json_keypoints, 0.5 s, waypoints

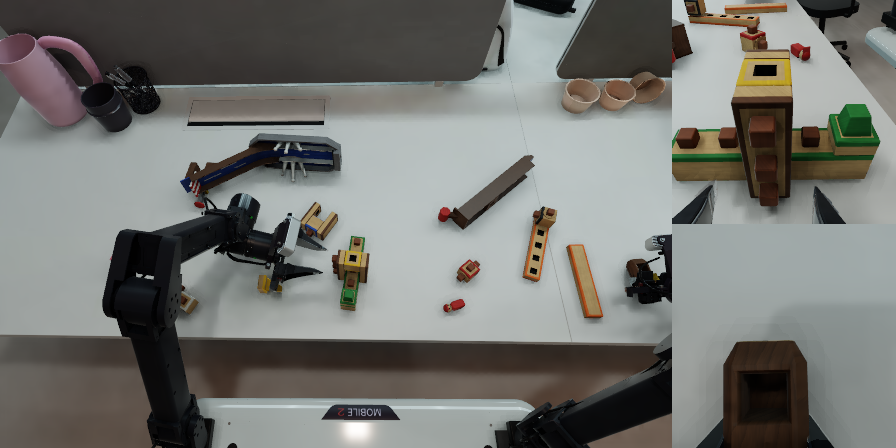R 293 -587 29, 48 4 -87, 7 -100 0, 38. L 331 81 65, -15 -95 -27, -99 16 -2, 49. Camera 2 7 865, 46 4 -89, 1 -100 -4
{"right": {"points": [235.2, -591.6, 133.8, 291.2, -558.6, 28.9, 295.4, -616.2, 28.9]}, "left": {"points": [348.4, 194.7, 97.3, 296.7, 86.0, 64.1, 364.5, 75.0, 65.7]}}

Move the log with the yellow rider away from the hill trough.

{"right": {"points": [234.2, -590.9, 119.2, 292.6, -575.5, 15.0, 294.1, -595.4, 14.8]}, "left": {"points": [347.7, 194.5, 96.2, 295.7, 85.8, 63.4, 363.8, 74.7, 64.9]}}
